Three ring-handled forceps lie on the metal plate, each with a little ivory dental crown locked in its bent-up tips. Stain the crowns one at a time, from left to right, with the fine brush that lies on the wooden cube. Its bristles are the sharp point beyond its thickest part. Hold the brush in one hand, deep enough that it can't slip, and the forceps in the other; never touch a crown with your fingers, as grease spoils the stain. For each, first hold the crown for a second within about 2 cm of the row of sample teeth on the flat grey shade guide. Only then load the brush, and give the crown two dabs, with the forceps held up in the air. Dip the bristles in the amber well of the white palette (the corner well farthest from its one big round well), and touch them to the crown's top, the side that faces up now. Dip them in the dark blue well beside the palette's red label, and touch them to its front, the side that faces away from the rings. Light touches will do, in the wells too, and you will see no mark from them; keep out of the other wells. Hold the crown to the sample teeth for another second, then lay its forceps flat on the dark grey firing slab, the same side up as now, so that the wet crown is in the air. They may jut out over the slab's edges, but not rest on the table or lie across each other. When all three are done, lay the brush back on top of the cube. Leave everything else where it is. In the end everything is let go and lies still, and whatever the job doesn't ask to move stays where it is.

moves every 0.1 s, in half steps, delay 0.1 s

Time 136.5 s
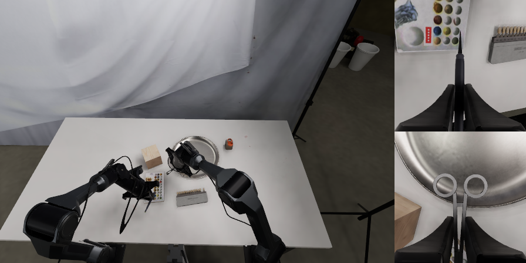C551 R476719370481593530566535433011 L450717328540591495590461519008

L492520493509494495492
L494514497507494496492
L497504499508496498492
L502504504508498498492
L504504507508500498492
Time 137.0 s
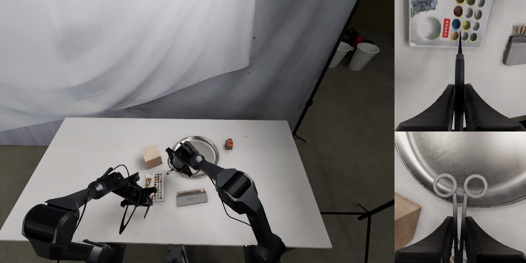C551 R476719370481593530566535433011 L448722325541591498589461523008

L505504509506502499492
L506508506
L505512504
L505510504
L505504504
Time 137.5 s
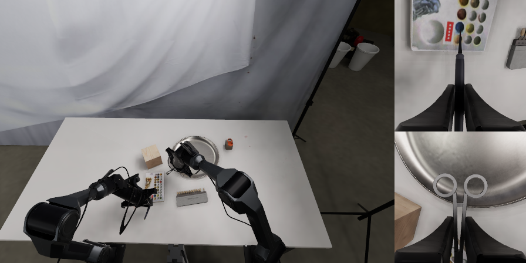C551 R476719370481593530566535433011 L448724326541591499589460522008

L506498506
L506496503
L506496503
L505496504
L505496504
L504496503
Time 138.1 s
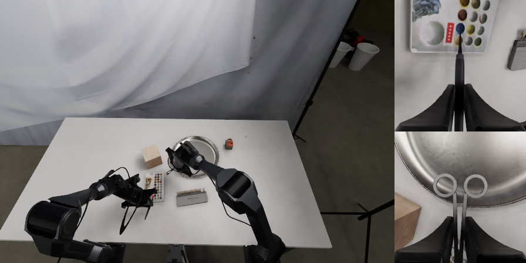C551 R476719370481593530566535433011 L448725326541591499589460522008

L504496503
L502496504
L502498504
L502496504
L502496504
L500498504
hold
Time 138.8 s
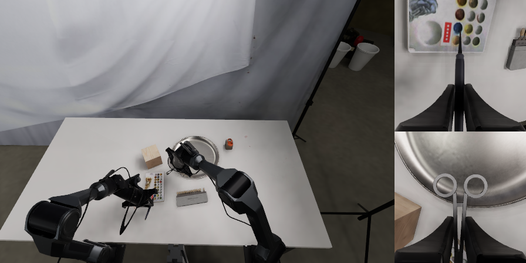C551 R476719370481593530566535433011 L449724326542591500589460521008

hold
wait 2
L499506498
L500512496
L499512494
L498516492
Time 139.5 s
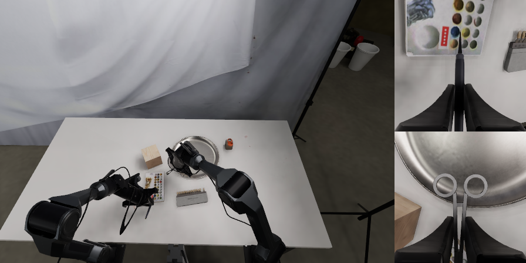C551 R476719370481593530566535433011 L449724327542591502589459521009

L498522488
L498520488
L498514488
L499510489
L499510489
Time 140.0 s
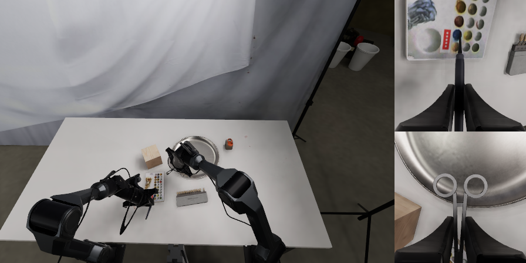C551 R476719370481593530566535433011 L449726327542591502589459521009

L499510489
L498508488
L497506490
L499504494
L498504496
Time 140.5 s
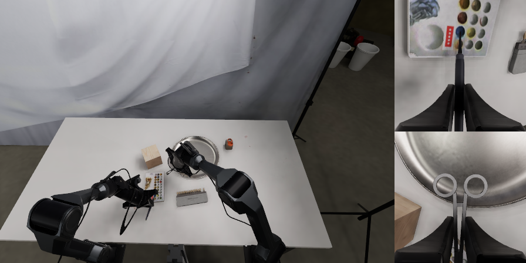C551 R476719370481593530566535433011 L449727326542591501589459521009

L499504498
hold
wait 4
L499488498
L502476499
L515456515510494492492
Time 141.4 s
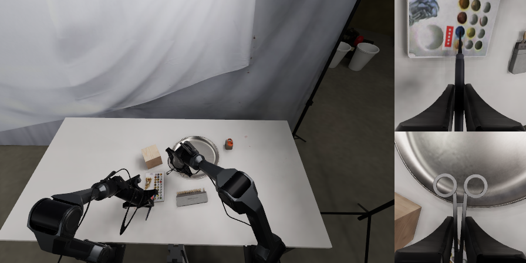C551 R476719370481593530566535433011 L449727326542591500589459522009

L530436529519488485492
L546416546531482478492
L552408554534478475492
L552404558536474474492
L551404559537474473492
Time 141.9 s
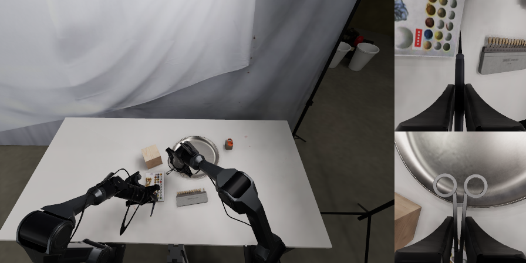C551 R476719370481593530566535433011 L456716330550585516581447525009

L543422549530480479492
L532442542522488486492
L524458532515492490492
L520464528514494492492
L515468524512496493492
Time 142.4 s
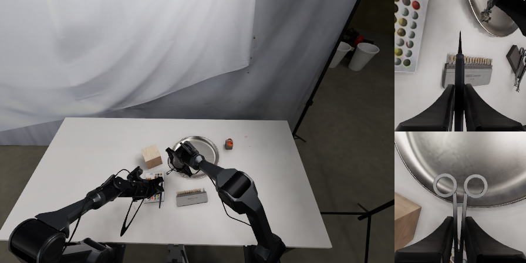C551 R476719370481593530566535433011 L462709336555578530574438526009

L515474524511498494492
L517480523509500495492
L517482523508500498492
L512482518506500499492
L507480517508500498492
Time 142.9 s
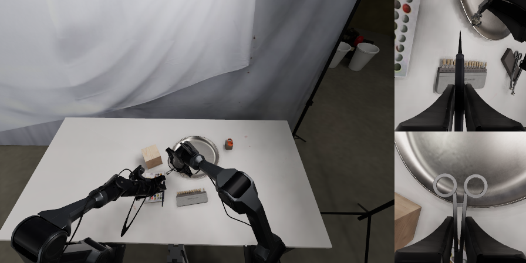C551 R476719370481593530566535433011 L464709338555577531573437526009

L506480515508500498492
L505482513508500498492
L505482513505500497492
L504484511
L502486508
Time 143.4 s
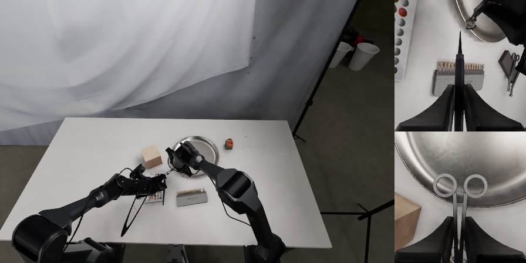C551 R476719370481593530566535433011 L465707339555576533573436525009

L501492502
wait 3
L501498502
L504498503
L506500503
L506502503
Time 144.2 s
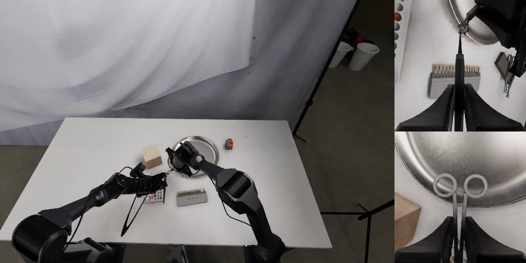C551 R476719370481593530566535433011 L465706340556576534572436524009

L504504503
L504504500
L504506498
L504506498
L504508498
L504506498
L502504499
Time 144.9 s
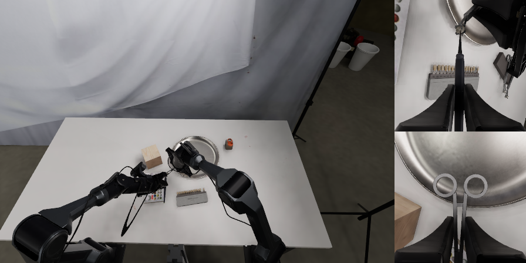C551 R476719370481593530566535433011 L466706340556576533573436524009

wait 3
L501502502
L504502503
L504502503
L502502504
L500502504
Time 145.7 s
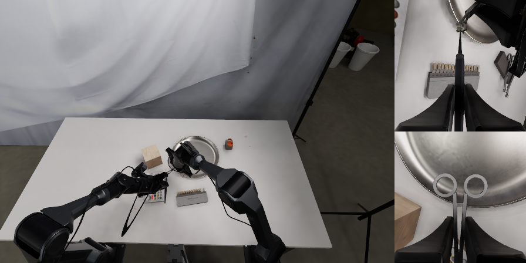C551 R476719370481593530566535433011 L467707340556576533572436526009

L500502504
L500502504
L500502504
L500502504
hold
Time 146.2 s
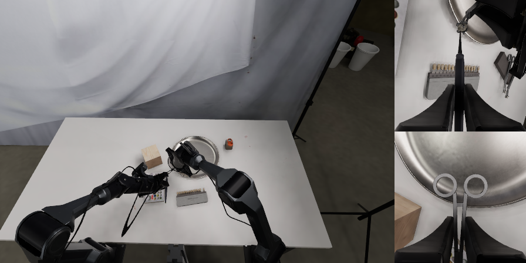C551 R476719370481593530566535433011 L467708340556576533572436526009

hold
hold
hold
hold
hold
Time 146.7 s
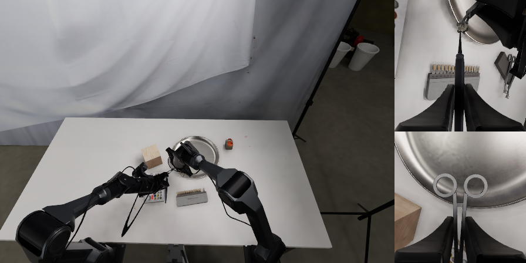C551 R477719370481593530566535433011 L467708341556576533572436525009

hold
L492496493
L485494485499500498492
L462488484500502504492
L439484485502506508492
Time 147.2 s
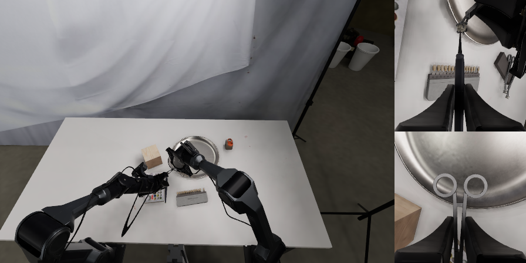C551 R477719370481593530566535433011 L465707341556575535572435525009

R503504494503494494490 L436488512507512517492
R509506488505488488490 L441496534509516525492
R511508487506488485490 L459496541511516524492
R516510487507484480490 L460500552512516526492
R520510487512478475490 L456504556512518530492
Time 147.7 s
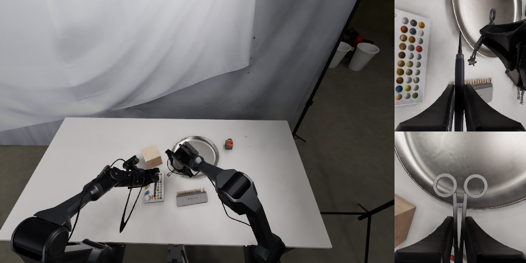C551 R477720369485594531571533438011 L455704348548580537582444513009

R520510487510480476490 L463506545509516525492
R522510486512478475490 L463506552510514526492
R523510488513478474490 L464508559513516527492
R519508489511480478490 L469506551511514524492
R521510488512478475490 L471508559513516527492
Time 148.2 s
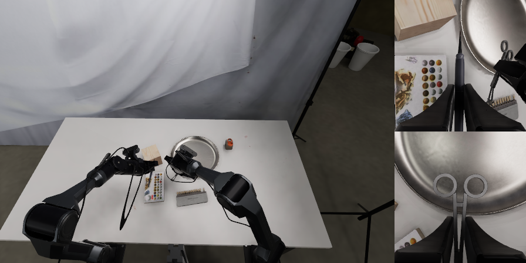C551 R481723366495593536584524451011 L448705361538583540591459499009

R523510488512476473490 L474508569516516533492
R518508490511480478490 L479506553513512525492
R519508489513478477490 L476508556514512526492
R521510488513478474490 L483510560514512526492
R518508490512480480490 L485508552512510523492
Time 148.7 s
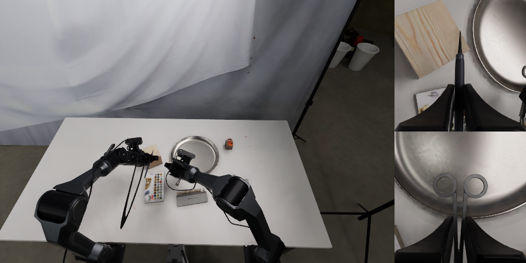C551 R485725364504590543593512465011 L445707374528585545596476486009

R514512492509484484490 L487506548512510521492
R512514493508486486490 L490504544511508519492
R511514494508486486490 L490504544510508518492
R509514495508488489490 L489504538509506516492
R506512494505492493490 L491502525507504512492
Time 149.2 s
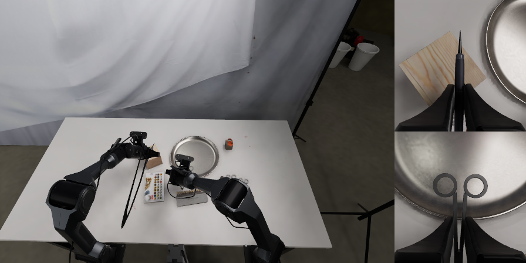C551 R488727362509587548597503476011 L443708383520585549597490477009

R504514498504494495490 L493502520506504511492
R504518498 L493500517505502509492
R502520499 L494500519505502509492
R504524498 L494500519504502507492
R503526496500498496490 L494500519504502507492
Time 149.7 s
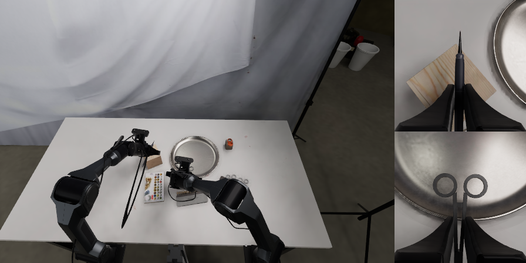C551 R488729362509586550597502478011 L442709387517584551597497474009

R503526496 L493500517504502507492
R503522496 L494500510504502507492
R504516498 L494498506
R504512498 L496498502
R504510498
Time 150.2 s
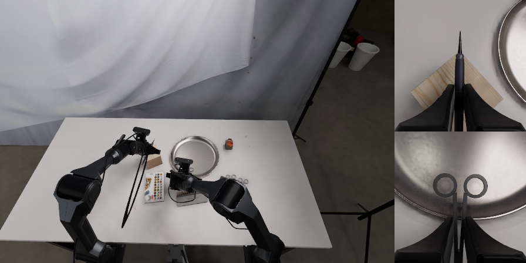C551 R488731362510586550598501478011 L442709389515584552596500472009

R504512498
R504512498
R504510498
R502506499
hold
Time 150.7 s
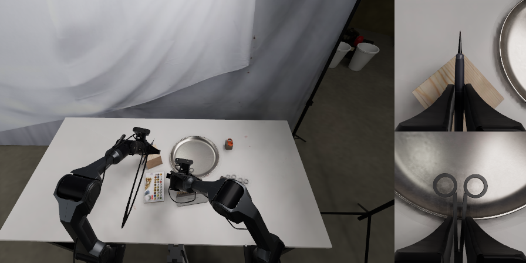C551 R489732362511586550598500479011 L441709390514584553596501473009

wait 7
R502486499
R503474501
R520464498497494499490
R538452498496488500490
R564464497493482499490
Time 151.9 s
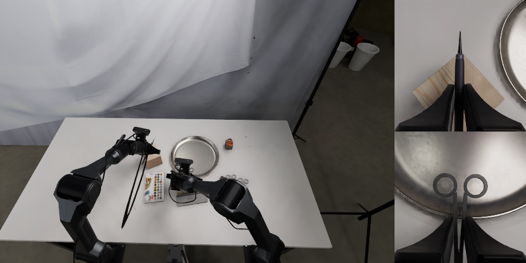C551 R490729361509586549598500482011 L441709390514584553596501473009

R582482496489478501490
R578494496490476503490
R578498496490474503490
R577496494490472503490
R579496495490470503490
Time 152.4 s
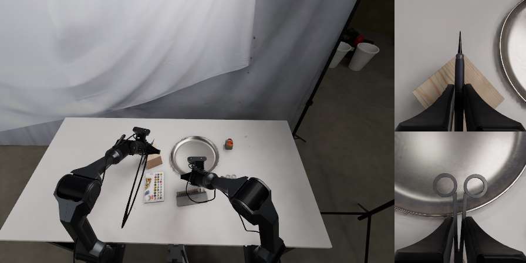C551 R507728360502590543600498499011 L441709390514584553596501473009

R584496495490470503490
R584496495492472502490
R578494496492472502490
R552492499496480502490
R541498500497484504490
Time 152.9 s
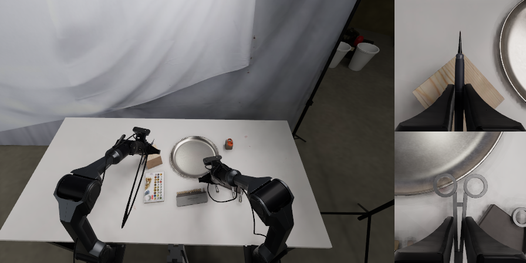C551 R524728358495594535598498519011 L441709390514584553596501473009

R537506500497488504490
R537508500497488504490
R532506501499490503490
R526504502499492503490
R518500504502494504490
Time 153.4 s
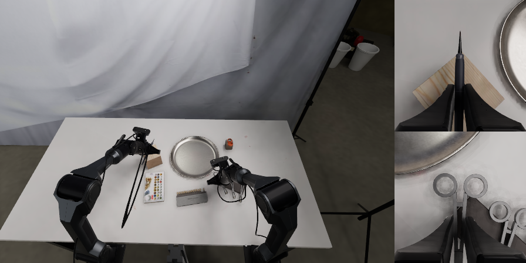C551 R531731357492595531596499527011 L441709390514584553596501473009

R510502506
R503506505
R501508506
R501514506
R502516504
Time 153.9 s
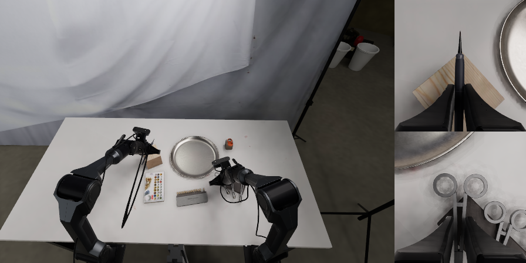C551 R532733357490594531596500529011 L441709390514584553596501473009

R504512503
R504506503
R503502505
R503500505
R504500503
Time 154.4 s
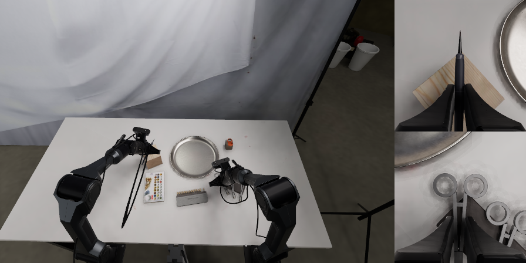C551 R532734357490594531596500529011 L441709390514584553596501473009

R502500504
R502500504
hold
hold
hold
hold
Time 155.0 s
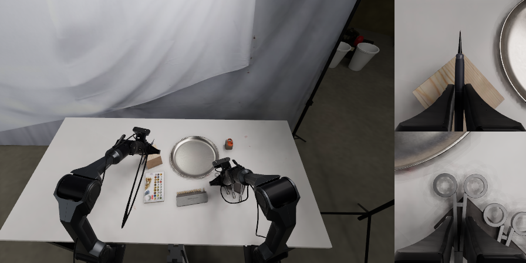C551 R532734358490594532596501528011 L441709390514584553596501473009

R500500500499500498514
R500500500499500498510
R500500500500500500507
hold
hold
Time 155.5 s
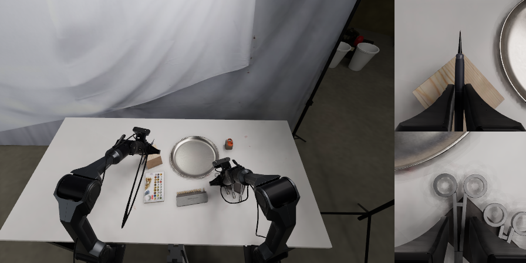C551 R532734358490594532596501528021 L441709390514584553596501473009

hold
R499490498
R499480498
R499470498
R499462498
R501446493 L497514499
R502434487 L496528497497500499492
R508434468500498500511 L495538496
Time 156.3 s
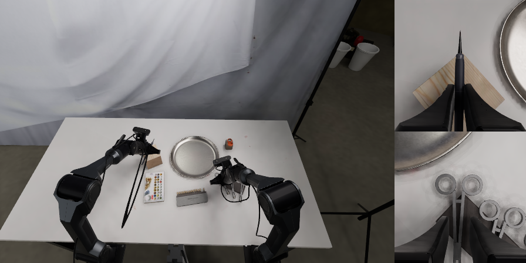C551 R533727357490594532596500528021 L441710390514583553596501473009

R510442456500496500511 L495546496
R507460459497496499506 L495542496
R509474458497498499510 L494534497
R510478460497498499510 L495528498
R508478461497498499505 L495526498
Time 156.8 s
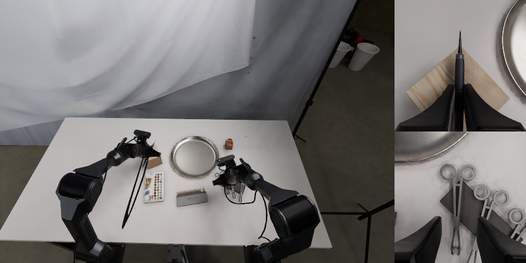C551 R535719351490594533596500529039 L442714389515583553596501472009

R507480467 L495524498
R505484472 L495524496
R504488475498498501505 L495520496
R503490476498498501505 L495518496
R504488477 L494518497
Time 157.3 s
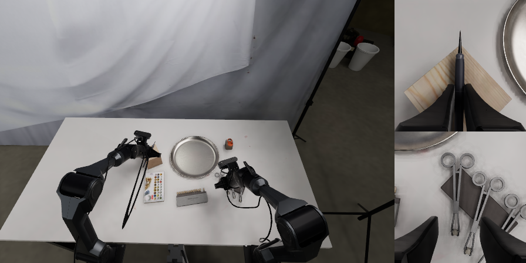C551 R537716347490594532596500529044 L442715389515583553596501472009

R504488477 L494518497
R504488477 L496516497
R502492483 L496510497
R500496487 L496510497
R499498489 L499510498
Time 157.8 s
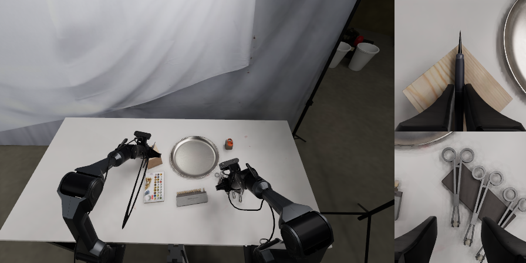C551 R538714345490594532596500529044 L441716389515584553596500472009

R500498491 L499508498
R500496491 L499508498
R500496491 L499508498
R498498492 L499506498
R499500494 L499504498
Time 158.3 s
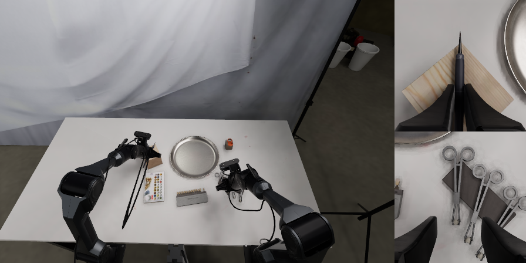C551 R538714344490594532596500529044 L441716389515584553596500473009

L498504496
hold
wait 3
L499502498498500501514
L499502498498500501514
L499500498498500501510
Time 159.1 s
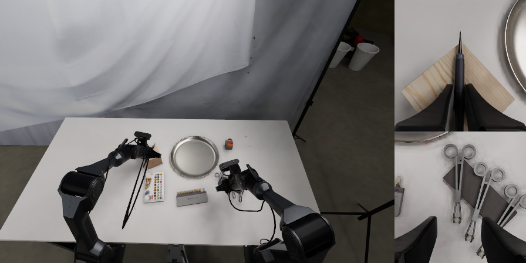C551 R537714343490594532595500530044 L441717390515584553596500473021

L503500496
L503500496
L503500496
L503478496
L502456492500502500500
L497434479502500499510
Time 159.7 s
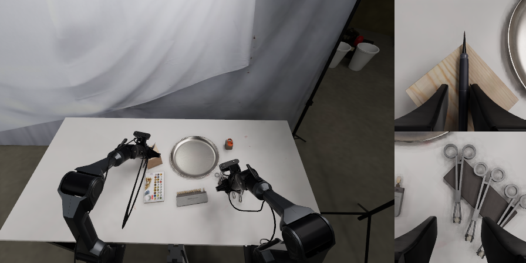C551 R537714343490594532595500530044 L440717388514585551596500473021

L493414467504500498510
L491398466510500497514
L489396463511500496510
L489408467511500496510
L490420474510500497506
